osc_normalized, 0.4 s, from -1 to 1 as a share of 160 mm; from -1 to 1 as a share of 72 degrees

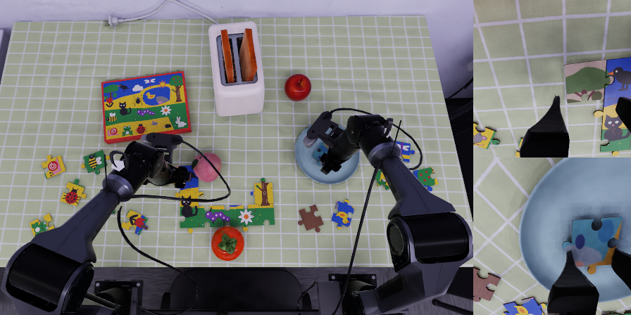R 355 -271 23, -3 1 -100, 76 -65 -3, 47. L 303 178 33, -1 1 -100, -13 -99 0, 68. Camera 149 -3 848, 25 -1 -97, -2 -100 0

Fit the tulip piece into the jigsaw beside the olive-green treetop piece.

[-0.237, 0.525, 0.024, -0.001, -0.001, -0.254, 0.18, -0.214, 0.205, 0.008, -0.002, 0.003, -0.507, -0.38]
